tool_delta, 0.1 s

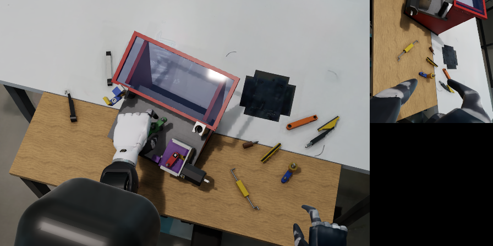R 248 1096 275, -27 60 75, 27 -70 66, 41, tips 2 85 169, 1 144 182, -12 97 120, -32 101 120, -51 103 119. L -73 1178 523, 36 86 36, -2 -38 92, 39, tips -13 106 157, -14 165 162, 5 116 106, 20 117 104, 41 119 105. Camera 1315, 0 91 41, 100 0 0

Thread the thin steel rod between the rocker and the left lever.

R500500500500500500499t500500500i500500500 L501501498500500499506t500500500i500499500
